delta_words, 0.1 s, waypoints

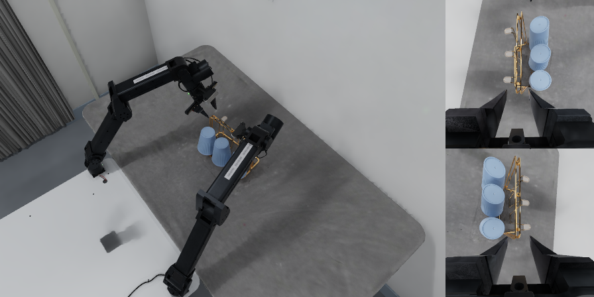R 109 1013 677, -7 84 53, 63 -38 68, 42. L -50 1015 831, 44 89 -14, -66 21 -73, 43. Camera 1224, 0 84 54, 100 0 0

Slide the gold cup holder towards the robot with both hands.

R left 1 down 4 away 1 tipleft 1 close 1 L down 1 near 1 tipaway 0 close 1
